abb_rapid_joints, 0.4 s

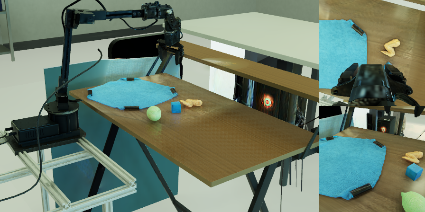R joints -15 9 -10 12 83 -35, 354 -62 161, 17 14 -98, 33 -94 -8, 51. Camera -406 -1246 528, 48 80 -35, 86 -52 0
MoveAbsJ [-14.6,8.9,-10.0,11.8,83.3,-34.6], vmax, fine, tool0;
g_MoveTo 51.2;

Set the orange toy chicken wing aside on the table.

MoveAbsJ [-15.6,13.9,-12.9,10.3,82.2,-23.3], vmax, fine, tool0;
g_MoveTo 44.7;
